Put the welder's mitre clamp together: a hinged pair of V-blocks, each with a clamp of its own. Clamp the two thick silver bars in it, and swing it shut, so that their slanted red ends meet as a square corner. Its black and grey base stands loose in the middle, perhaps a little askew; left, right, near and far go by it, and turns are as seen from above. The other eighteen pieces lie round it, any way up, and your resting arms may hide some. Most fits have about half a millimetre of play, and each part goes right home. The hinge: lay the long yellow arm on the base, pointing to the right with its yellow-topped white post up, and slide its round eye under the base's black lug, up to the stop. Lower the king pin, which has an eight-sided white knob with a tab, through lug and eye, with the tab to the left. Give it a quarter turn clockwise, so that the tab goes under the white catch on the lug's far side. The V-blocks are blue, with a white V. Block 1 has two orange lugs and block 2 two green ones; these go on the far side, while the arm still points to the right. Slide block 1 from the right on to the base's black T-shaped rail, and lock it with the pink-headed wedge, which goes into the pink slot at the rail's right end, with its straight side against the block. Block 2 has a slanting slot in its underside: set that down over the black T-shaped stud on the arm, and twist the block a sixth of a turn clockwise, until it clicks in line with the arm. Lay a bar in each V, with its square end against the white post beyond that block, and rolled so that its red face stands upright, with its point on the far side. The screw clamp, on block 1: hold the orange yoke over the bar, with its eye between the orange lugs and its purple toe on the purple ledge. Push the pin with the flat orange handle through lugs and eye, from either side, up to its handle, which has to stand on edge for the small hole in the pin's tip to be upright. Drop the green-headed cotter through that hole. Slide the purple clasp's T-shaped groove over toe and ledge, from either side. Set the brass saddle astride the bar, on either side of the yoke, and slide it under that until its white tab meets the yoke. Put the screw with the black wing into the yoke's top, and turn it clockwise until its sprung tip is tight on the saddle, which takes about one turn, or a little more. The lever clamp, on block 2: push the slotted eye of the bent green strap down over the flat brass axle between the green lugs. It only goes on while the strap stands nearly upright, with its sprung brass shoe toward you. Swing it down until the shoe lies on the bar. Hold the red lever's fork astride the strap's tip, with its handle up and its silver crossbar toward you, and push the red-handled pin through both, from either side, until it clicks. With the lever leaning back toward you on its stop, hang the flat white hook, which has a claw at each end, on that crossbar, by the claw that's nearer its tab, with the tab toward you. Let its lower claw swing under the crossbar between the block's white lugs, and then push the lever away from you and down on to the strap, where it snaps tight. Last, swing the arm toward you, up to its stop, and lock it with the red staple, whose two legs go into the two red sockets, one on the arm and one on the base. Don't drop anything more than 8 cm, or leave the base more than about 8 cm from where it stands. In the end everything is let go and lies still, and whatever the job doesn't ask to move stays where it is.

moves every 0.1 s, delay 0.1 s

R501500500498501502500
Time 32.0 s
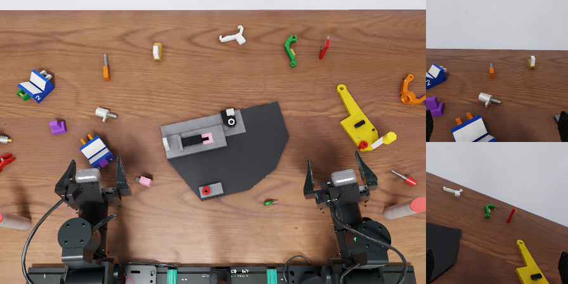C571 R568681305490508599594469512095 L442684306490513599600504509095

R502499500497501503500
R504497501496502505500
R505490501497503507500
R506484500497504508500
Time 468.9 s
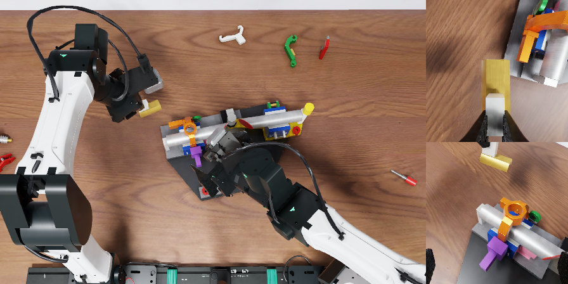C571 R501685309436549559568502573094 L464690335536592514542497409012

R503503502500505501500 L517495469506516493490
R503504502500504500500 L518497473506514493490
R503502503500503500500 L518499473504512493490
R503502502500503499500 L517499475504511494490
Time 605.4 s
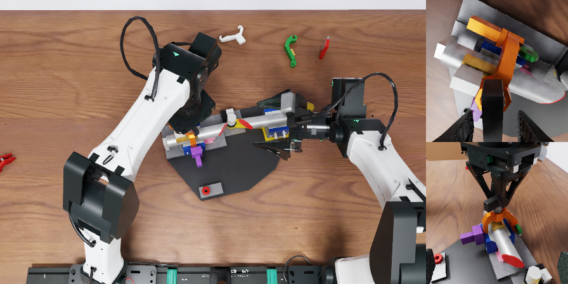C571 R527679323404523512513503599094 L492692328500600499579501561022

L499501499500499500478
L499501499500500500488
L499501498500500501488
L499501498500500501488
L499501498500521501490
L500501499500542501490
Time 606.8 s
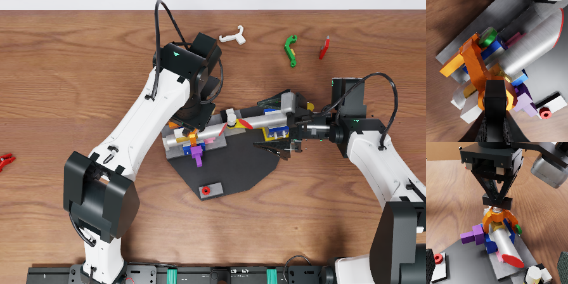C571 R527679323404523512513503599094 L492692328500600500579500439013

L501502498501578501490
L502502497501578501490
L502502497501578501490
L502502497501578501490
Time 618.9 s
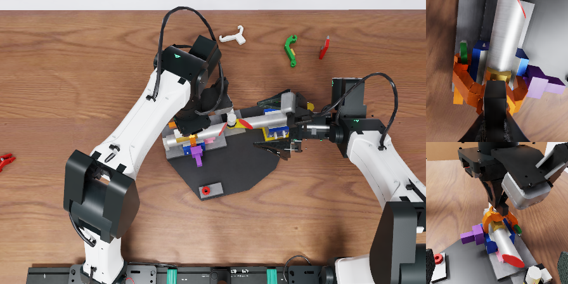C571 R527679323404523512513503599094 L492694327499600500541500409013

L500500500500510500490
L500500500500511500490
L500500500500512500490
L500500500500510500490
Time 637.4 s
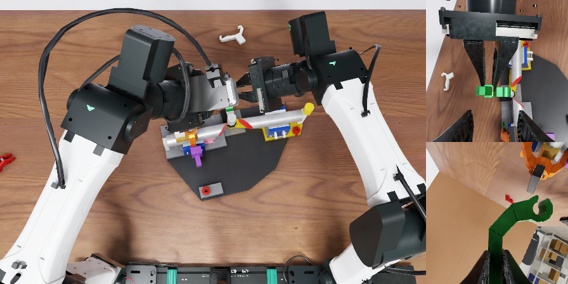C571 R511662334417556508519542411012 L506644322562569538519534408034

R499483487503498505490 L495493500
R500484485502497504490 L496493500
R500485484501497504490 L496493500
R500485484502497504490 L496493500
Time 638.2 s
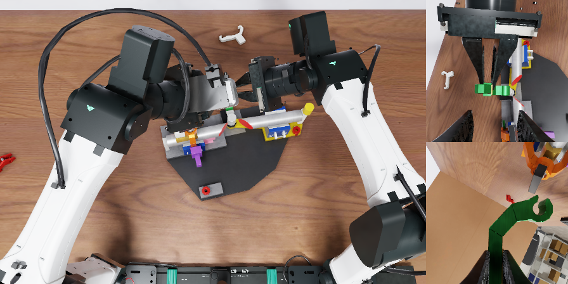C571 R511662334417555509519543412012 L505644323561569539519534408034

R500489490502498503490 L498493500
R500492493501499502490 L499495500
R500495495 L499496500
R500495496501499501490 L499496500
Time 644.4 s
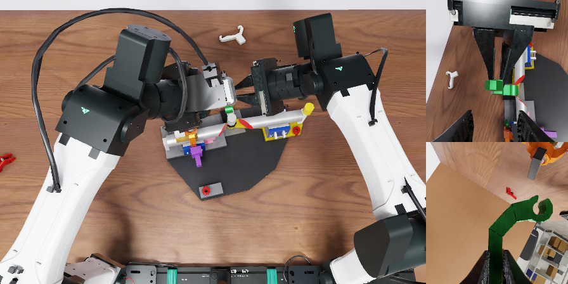C571 R511658330416553508519545413012 L505642323561568540520536409034

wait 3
L503505503
L507509505500501499500
L510514508
L510520508
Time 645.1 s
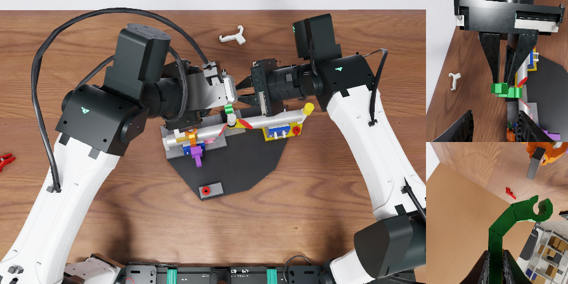C571 R511658330416553508520545413012 L506641324562565543521539410034

L509523505495501501500
L509523504495501501500
L508521504496501500500
L509520503496501500500
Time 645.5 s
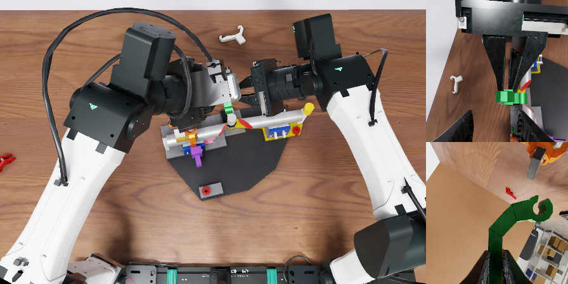C571 R511658330416553508520545413012 L507643326563565542520539410034

L509521502495500501500
L510521502495500501500
L509522502495500501500
L508522503496500501500
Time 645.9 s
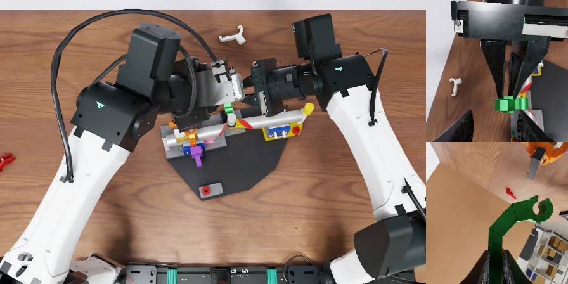C571 R511658330415553508520545413012 L509645327563565542520539410034

L508522503496500501500
L507520502496500501500
L505518501495500501500
L504517500496500501500
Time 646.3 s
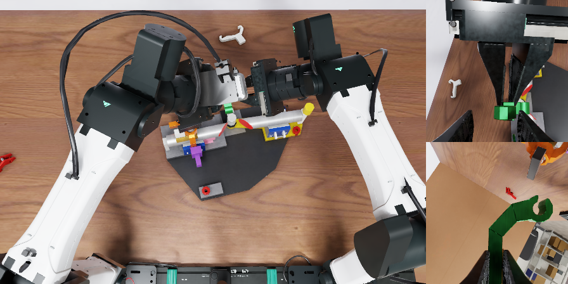C571 R511658330415553508520545413012 L510646327563565542519539410034

L504516500496500501500
L504516500496500501500
L504515500496500501500
L504515500496500501500
L503515500496500501500
L503515500496500501500
L504515500496500501500
L504515500496500501500
L504515500496500501500
L504515500496500501500
L503515500496500501500
L503514500497500501500
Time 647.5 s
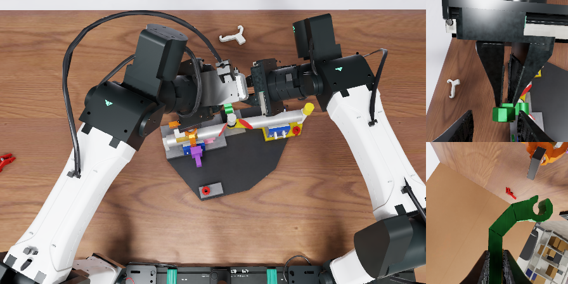C571 R511658330415553508520545413012 L511648327563566540519537409034

L502509500
L501505500
L501504500
L501504500
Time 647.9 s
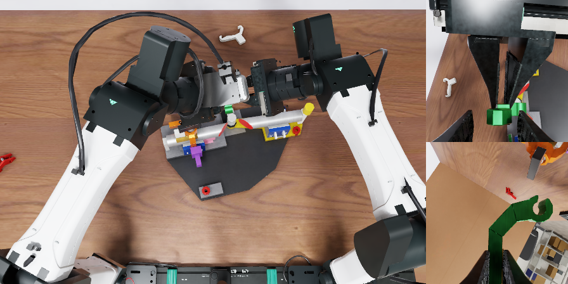C571 R511658330415553508520545413012 L511649328563567540519536409034

L501504500
L501504500
L501504500
L501504500
L500503500
L500502500
hold
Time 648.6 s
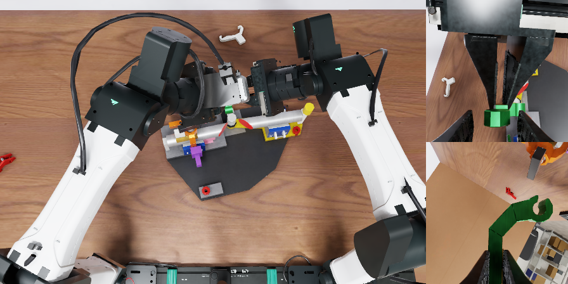C571 R511658330415553508520545413012 L511650327563567539519536409034

hold
L501501499
L501502499
hold
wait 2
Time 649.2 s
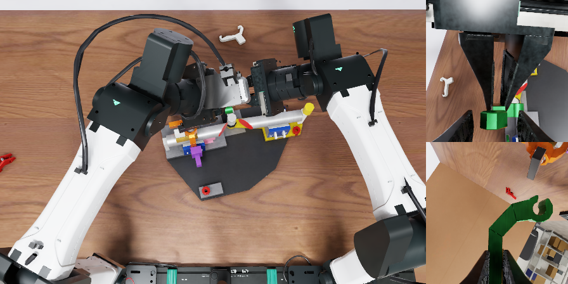C571 R511658330415553508520545413012 L512651327562568539519536408034

L500498499
L500498499
hold
hold
L500498499
L500498499
L499498500
L499498500
L499498500
L499498500
L499498500
hold
hold
hold
L500498500
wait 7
L500498500500500500466
L500498500500500500466
L500499499499500499483
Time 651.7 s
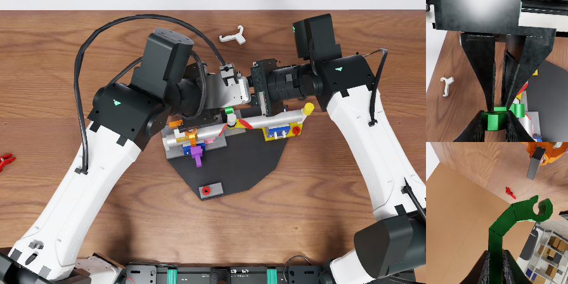C571 R511658330415553508520545413012 L512651327562567539519536409017

L500498499499500499483
L500499499499500500483
R500500501500500501516
R500500501500500501516
R500500501500500501512 L500498499
L501498499
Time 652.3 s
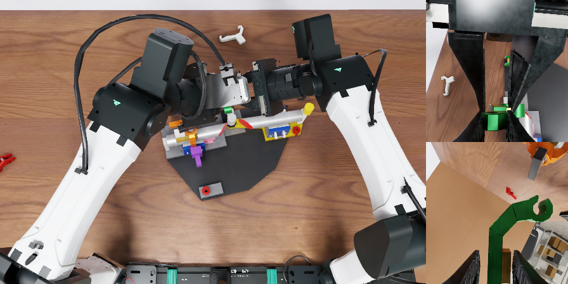C571 R511658330415553509520546413026 L511651327562568539519535409017

L501497500
L501497500
R506497499 L502497500
R511494499 L502497500
R517489498 L502496500
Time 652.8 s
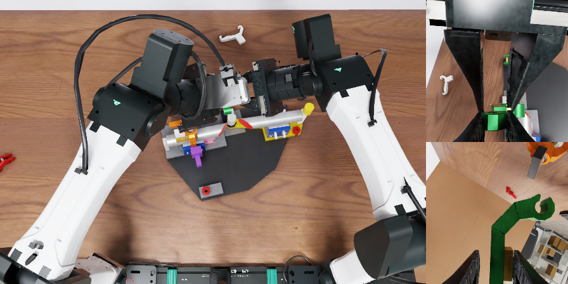C571 R511658329415553507520543412026 L511651327562568539519535408017

R523483501 L501496500
R525477504506499501500 L501496500
R524476504507498501500 L501496501
R517480507510497501500 L501497501
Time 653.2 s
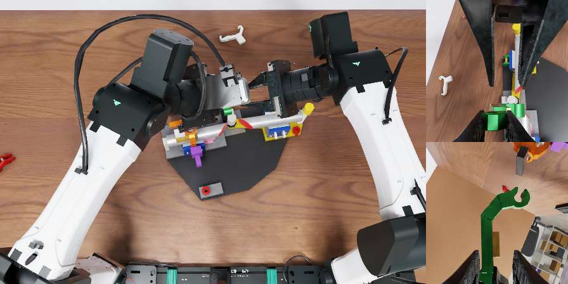C571 R519654327416553506518539410026 L511651327562568539519535408017

R511486510512496501500 L501496501
R508493510511496501500 L501497501
R508496511511496501500 L501497501
R510498512512496500500 L501496501
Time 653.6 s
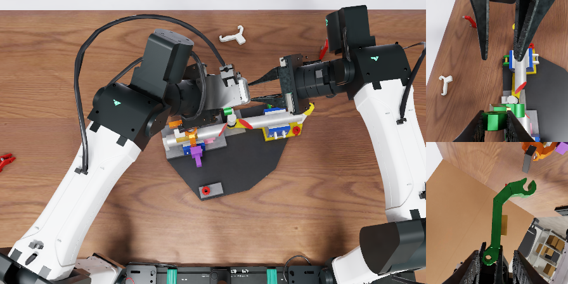C571 R522651328415552509520548415026 L511651327562568539519535408017

R511499513514496500500 L501496501
R512502515516495500500 L501496501
R513504515517494500500 L501496501
R516508514519494500500 L501496501
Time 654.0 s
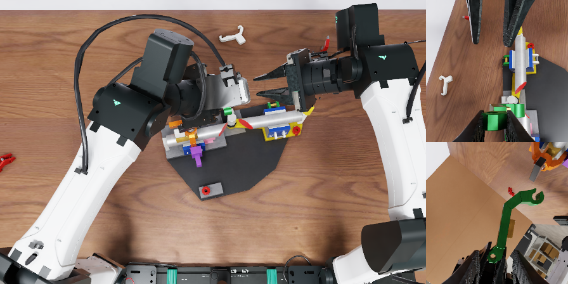C571 R525650331414550513523560424026 L511651327562568539519535408017

R517512514520493499500 L501496501
R519516513521493499505 L501497501
R520515513524492498505
R521516511525492498510
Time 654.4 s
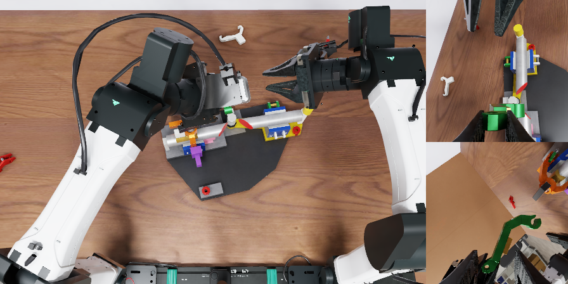C571 R531654336414547519527575439031 L511650327562568539519536409017

R522514510526492497508
R522514508527492496511
R522513507528492496508
R521513506527492496512 L506501505499501500490
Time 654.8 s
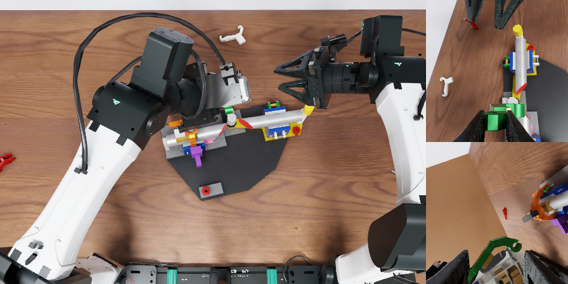C571 R538659340414544526533586462045 L512650327562568539519535408017

R521514505527492495508 L512502509497501500490
R521515504527493495511 L520506516495501501490
R522516504527493494508 L527510518493501501490
R520514502524494494511 L532513520493501501490
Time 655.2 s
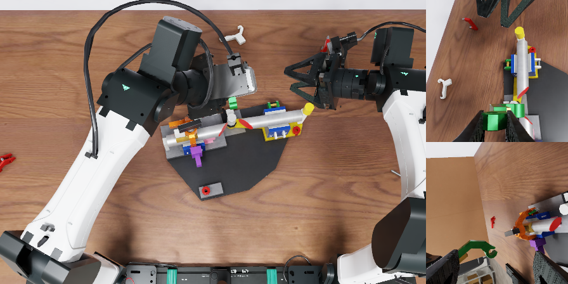C571 R545664342415541532539591487061 L517652332562570535518531407017

R518513501523494494508 L533517521493500502490
R515511500520495495500 L531517520493500502490
R515511500519495495508 L530520519494500502490
R515511499519495495508 L529523519495500502490
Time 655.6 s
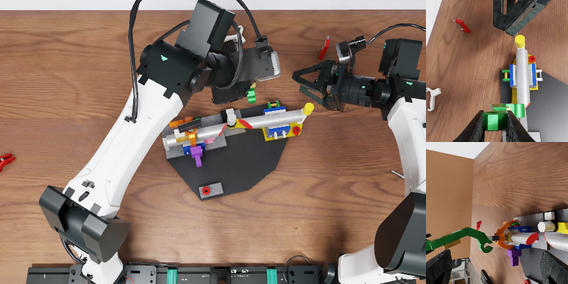C571 R550669342415539537544589507072 L527657340561574528517523404017

R515512499519496495500 L529525519495500503490
R515513499519496495508 L528529518495499503490
R514513498518496494508 L527531519496499503490
R514514498517496494500 L525533518497499503490
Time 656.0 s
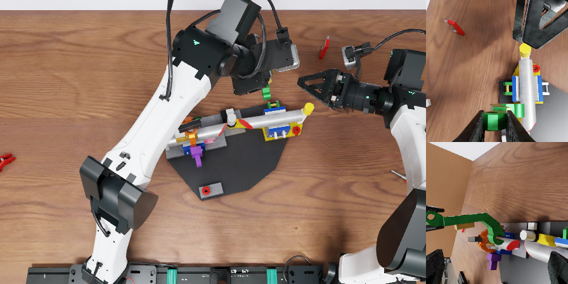C571 R554673342416536541548584524083 L537666347560576523516517403017

R516516497519496493508 L522535518498499502490
R517518497521496493508 L519537518
R514516496517497494500 L514528514
R514519495518496493500 L509524509
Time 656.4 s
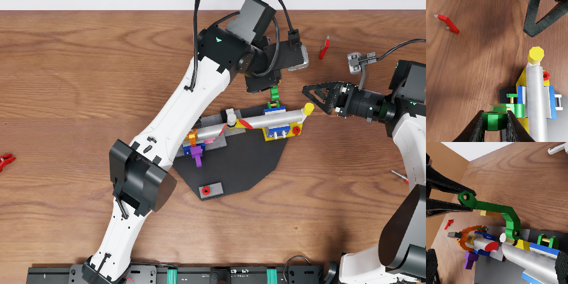C571 R559679342418534546553574541091 L543678352559578521516514402017

R516522494520496492500 L506519505
R518529492522496490500 L503516500
R518532490522496490500 L500514495498500503490
R512526492515497493500 L501506496
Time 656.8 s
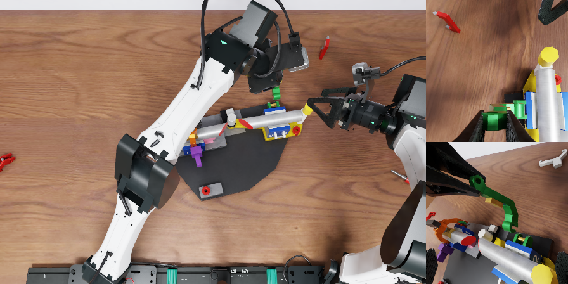C571 R564685340420532551559557557091 L544682354559577522517515403017

R509526493511497495500 L501504497
R506527494508497496500 L501504497
R506529494506498497500 L501504497
R506529494504499498500 L501504497
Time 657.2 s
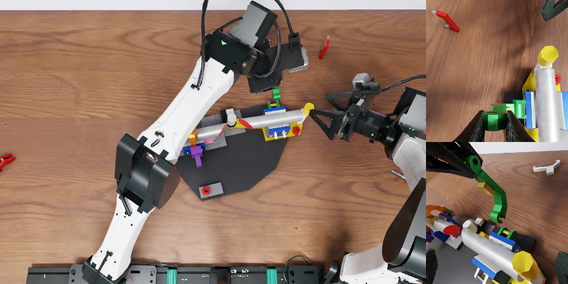C571 R566690339421530553561545566091 L544682354559577522517515403017

R505525495502499499500 L501504497
R504523495 L501504497
R503522496500499501500 L501504497
R503522496 L500504498
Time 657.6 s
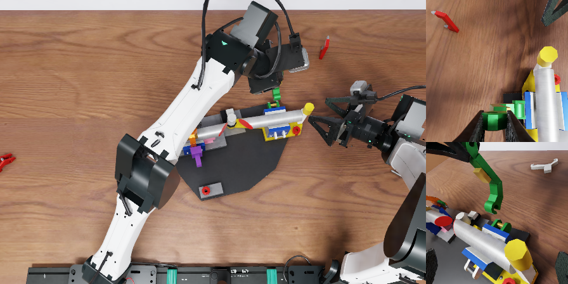C571 R566694338421529554562540568091 L544682354560577522516515402017

R503522495 L500504498
R503522495498500501500 L500504498
R503519497 L500504498
R503516497497500502500 L500504498
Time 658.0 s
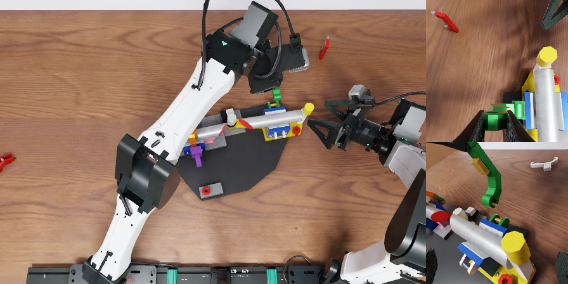C571 R566696337421529554562538569091 L545682354559577522516515402017

R503514498497500502500 L500504498
R503514498497500502500 L499504498
R502513498497500502500 L499502499
R502513498497500502500 L499500500
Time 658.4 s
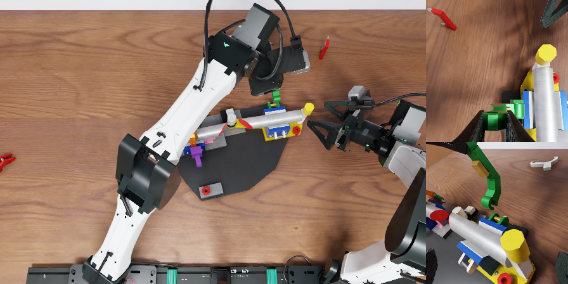C571 R567697337421529554562538569091 L544684353558579521516514402017

R502513497497500502500 L500498501
R502513497497500502500 L500497500
R502513497497500502500 L500497500
R502513498497500502500 L500497500
R502513498497500502500 L500497500
R502513498497500502500 L500497500
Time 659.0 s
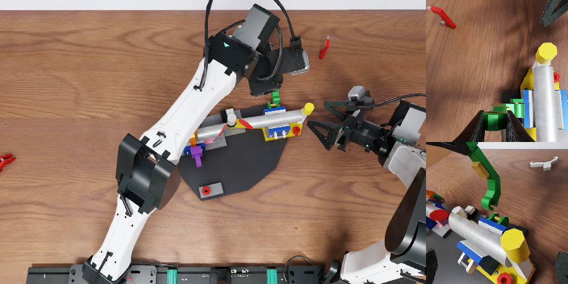C571 R567697337421529554562538569091 L544684353558579521516515402017

R502513498496500502500 L500497500
R502513498496500502500 L500497500
R502513498496500502500 L500498500
R502513498496500502500 L500498500
R502513498496500502500 L500497500
R502513498496500502500 L500496501
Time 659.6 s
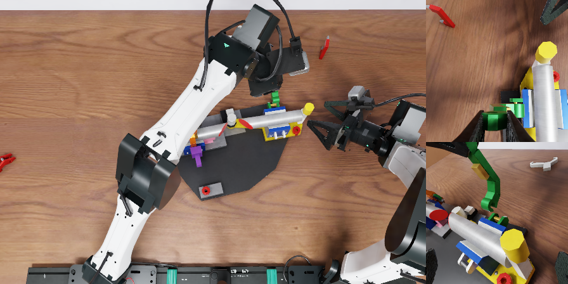C571 R567697337421529554562538569091 L544684353558579521516514402017

R502513498496500502500 L500496501
R502510498 L500496501
R502504499 L500496501
L500496501
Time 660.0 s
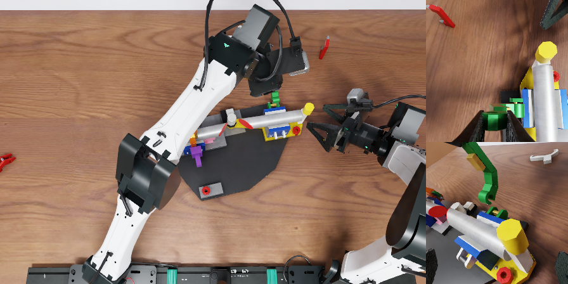C571 R567700336421530554561541568091 L544684353558579521516514402017

L500496501
L500496501
L500496501
L500496501
L500499501
L500502501
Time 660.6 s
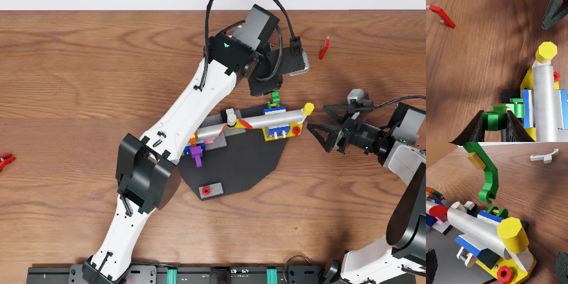C571 R567700336421529553561541568091 L545684353558579521516515402017

L500504500
L499505499
L499502499
L499501499
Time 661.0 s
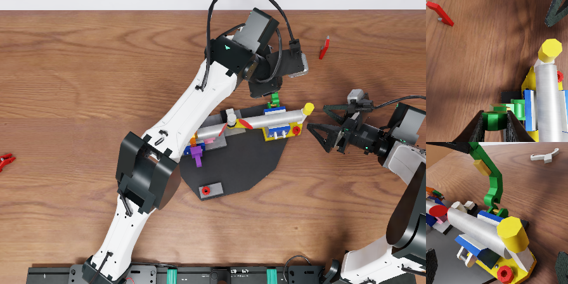C571 R567700336421529553561541568091 L545688354558579521516514402017

L499496499
L500491499
L500490499
L499490499
